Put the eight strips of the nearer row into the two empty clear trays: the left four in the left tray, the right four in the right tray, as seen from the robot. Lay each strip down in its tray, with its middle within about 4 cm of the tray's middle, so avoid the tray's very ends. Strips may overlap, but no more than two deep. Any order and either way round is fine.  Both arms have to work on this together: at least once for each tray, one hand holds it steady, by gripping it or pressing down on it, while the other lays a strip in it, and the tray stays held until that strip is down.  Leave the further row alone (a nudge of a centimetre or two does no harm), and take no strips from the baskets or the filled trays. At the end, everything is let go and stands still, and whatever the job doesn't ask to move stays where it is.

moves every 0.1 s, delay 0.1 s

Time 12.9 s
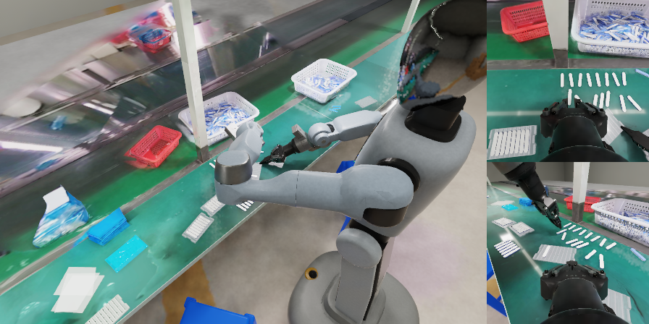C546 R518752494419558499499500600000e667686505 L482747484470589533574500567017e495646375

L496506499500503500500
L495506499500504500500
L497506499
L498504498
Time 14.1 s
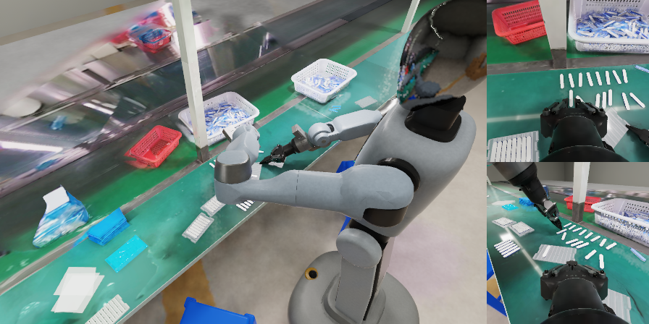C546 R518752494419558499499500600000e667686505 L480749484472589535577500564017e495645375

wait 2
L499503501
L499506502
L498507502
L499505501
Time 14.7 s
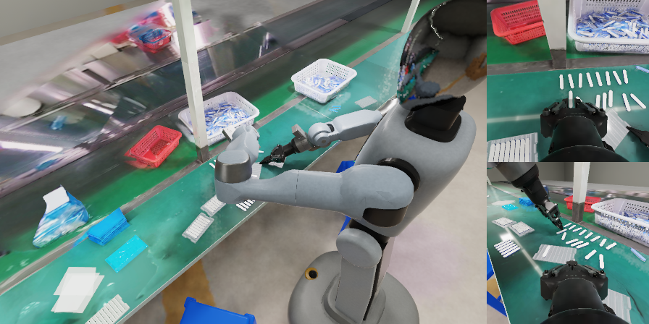C546 R518752494419558499499500600000e667686505 L480751485472589535577499564017e495646375

L499505500
L500506500
L501507499
L500506499e501497504
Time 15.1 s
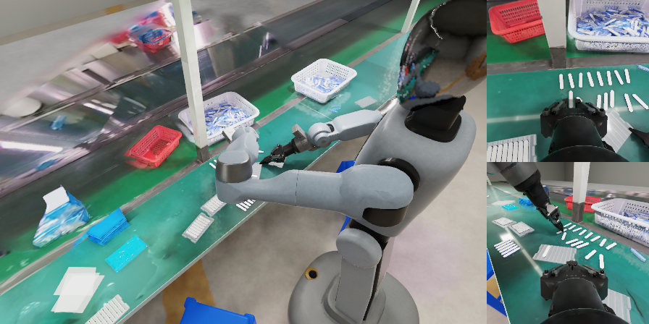C546 R518752494419558499499500600000e667686505 L480752485472589535577500564017e496646376

L500504499e501496504
hold
hold
hold
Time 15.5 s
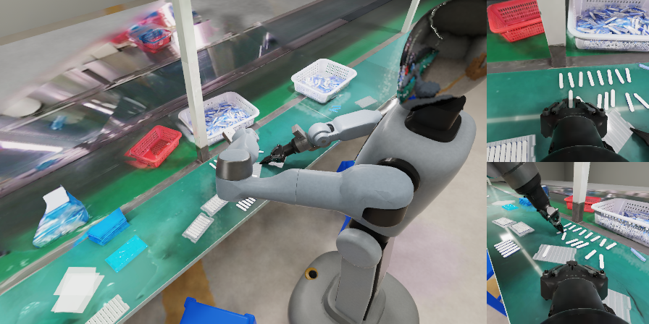C546 R518752494419558499499500600000e667686505 L480753485472589535577499564017e496646377

L500500499500500501483
L500500500500500501483
L502495500500499500491
L502490501500498500494
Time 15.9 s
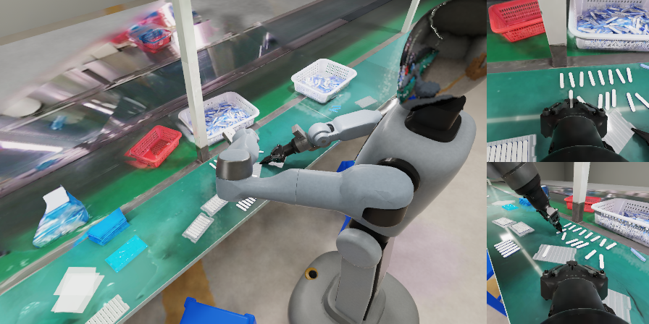C546 R518752494419558499499500600000e667686505 L480753484471589534577500564008e496645377

L509483501500491500494
L516480500501485500494
L530483502501485499494
L535488500501484499494
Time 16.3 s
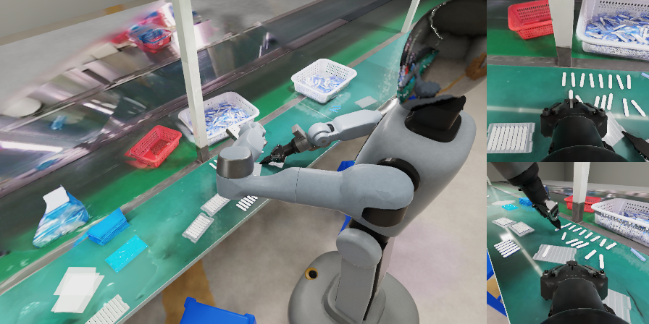C546 R518752494419558499499500600000e667686505 L484747483464589528562501578008e497645380

L538494499501484500494
L540498498500484499494
L538501498500484499494e511515522
L532502499500486500494e511513520
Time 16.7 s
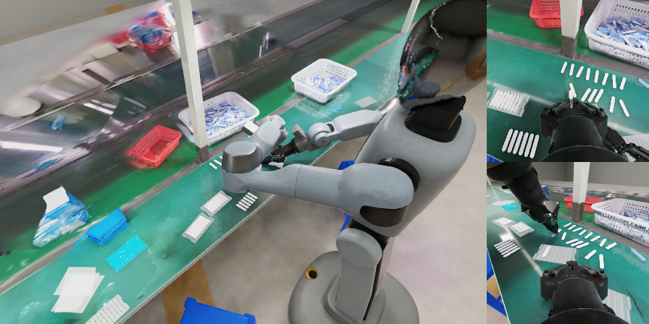C546 R518752494419558499499500600000e667686505 L497745482459589519543500590008e499648387

L524503499500491499494
L517504499501492499494
L513505498501491500494
L515506500500492500494e508500515
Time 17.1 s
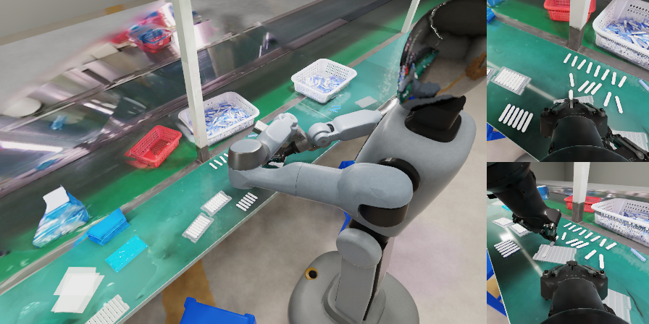C546 R518752494419558499499500600000e667686505 L506747481456589512527500596008e503652394

L511504501500494500494e507497514
L505502500500496500494
L502503499500496500494
L502504500
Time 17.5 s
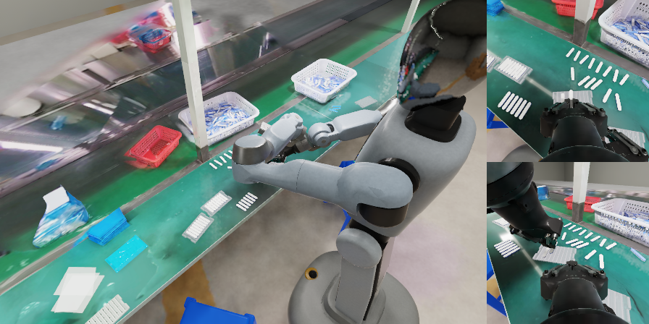C546 R518752494419558499499500600000e667686505 L509749481456589510521500598008e505652397

L503506500500498500494
L502506499
L502506500500498500494
L502504500e502498504
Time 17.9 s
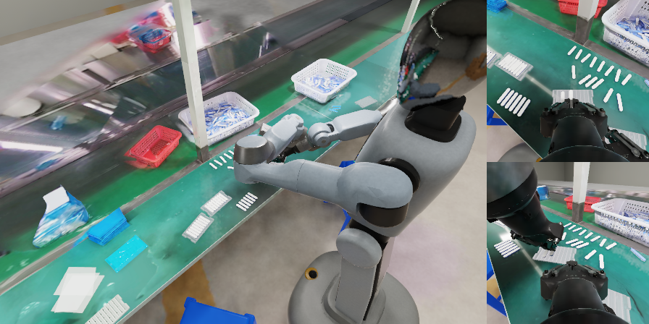C546 R518752494419558499499500600000e667686505 L510751481455589508518500598008e506653399

L501502500e501497503
hold
hold
hold
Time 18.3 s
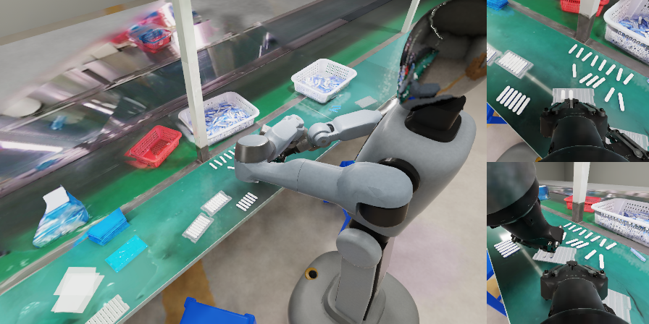C546 R518752494419558499499500600000e667686505 L511752480455589508517500599008e506653400

hold
L500498501500500500514
L500498501500500500511
L499492501500500499508
L498485501
L484482505500500498500
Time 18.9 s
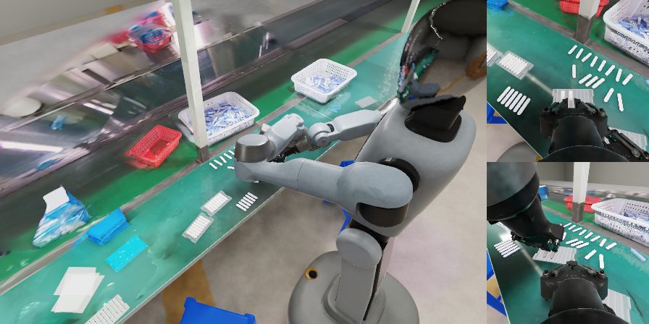C546 R518752494419558499499500600000e666686505 L510750481456589507517500599017e506652399

L473485508499500497500
L477491506
L479497507500499498500
L479502507
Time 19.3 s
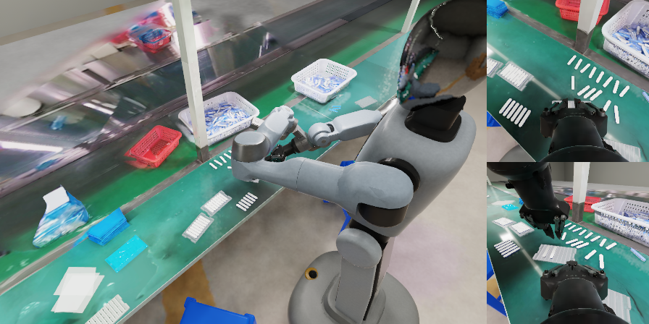C546 R518752494419558499499500600000e666686505 L502745484459591507518500598017e504649397

L475501506500499498500e499510494
L481502504e499512495
L491503501
L494505501500499498500
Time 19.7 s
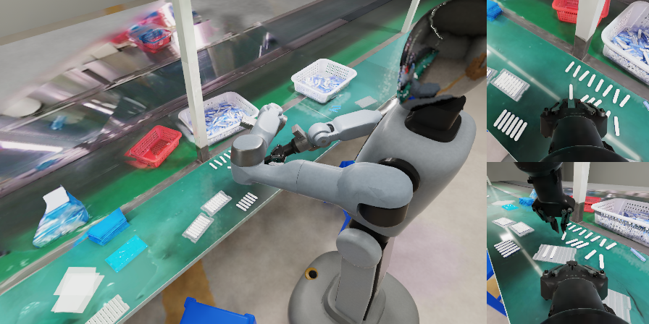C546 R518752494419558499499500600000e666686505 L494745486460592507517500599017e504651396

L493507502
L492507501
L495506500
L496505501499501499500
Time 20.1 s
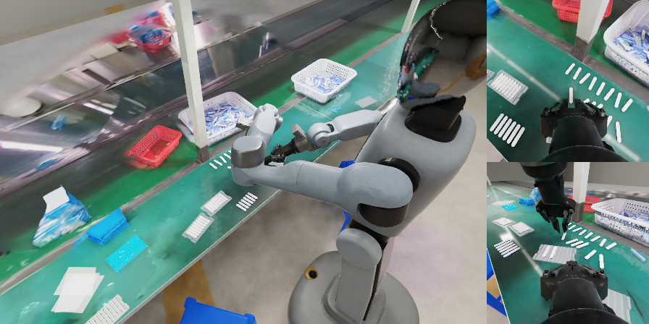C546 R518752494419558499499500600000e666686505 L491747486462592507516500599017e504653396

L497505501
L497505501e502510498
L498505501500500499500e502511498
L499505500
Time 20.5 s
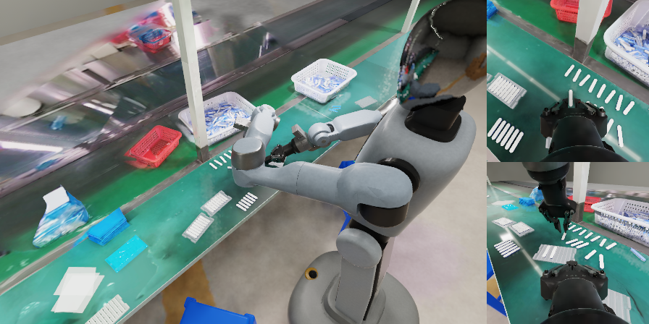C546 R518752494419558499499500600000e666686505 L490749487462592507518500598017e505654396

L499503500
hold
hold
hold
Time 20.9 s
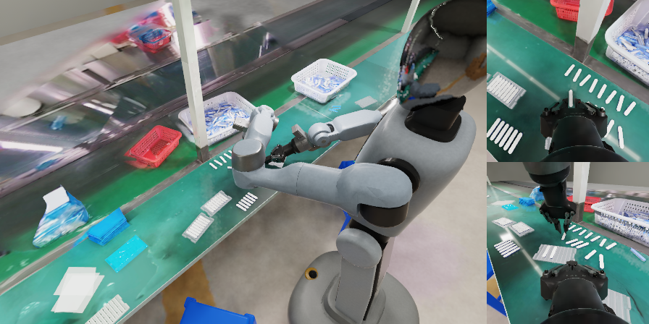C546 R518752494419558499499500600000e666686505 L489749487463593506517500598017e505656396

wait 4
L498502500
L496504501
L496505500
L498504500
L500505500
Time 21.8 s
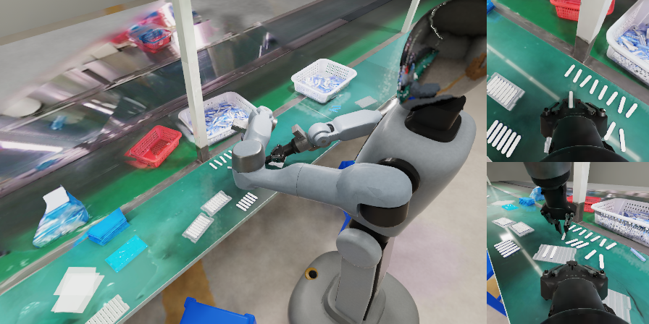C546 R518752494419558499499500600000e666686505 L488751487463593507517500599017e505657396

L500506500
L501507500
L501505500
L501503499
